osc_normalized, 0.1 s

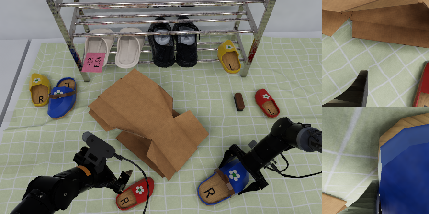R 221 -176 25, -30 53 -79, -88 -47 2, 87. L 240 173 132, 51 -35 -78, -57 -82 0, 99. Camera 6 50 777, 54 -2 -84, -3 -100 0

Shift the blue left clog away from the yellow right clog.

[0.000, 0.000, 0.000, 0.000, 0.000, 0.000, 0.08, 0.037, 0.047, 0.000, -0.001, -0.003, 0.044, -1.00]
